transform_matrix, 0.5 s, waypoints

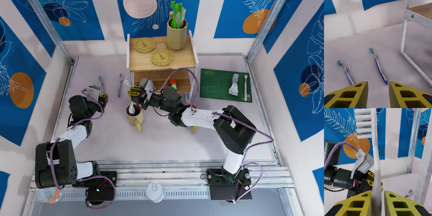R 308 124 280, 36 93 9, 93 -36 -1, 10. L 375 289 167, 91 -29 -30, -32 -94 -8, 20. Camera -164 -7 960, 50 0 -87, -2 -100 -1
right matrix: -0.027 0.934 0.356 0.308 -0.085 -0.357 0.930 0.124 0.996 -0.005 0.089 0.280; gripper: 0.010
left matrix: 0.261 -0.324 0.909 0.375 -0.168 -0.943 -0.288 0.289 0.951 -0.078 -0.300 0.167; gripper: 0.020

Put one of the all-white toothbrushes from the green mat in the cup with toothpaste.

right matrix: 0.022 0.929 0.369 0.307 -0.119 -0.364 0.924 0.124 0.993 -0.065 0.102 0.188; gripper: 0.000
left matrix: 0.259 -0.325 0.909 0.375 -0.169 -0.942 -0.289 0.289 0.951 -0.078 -0.299 0.167; gripper: 0.021
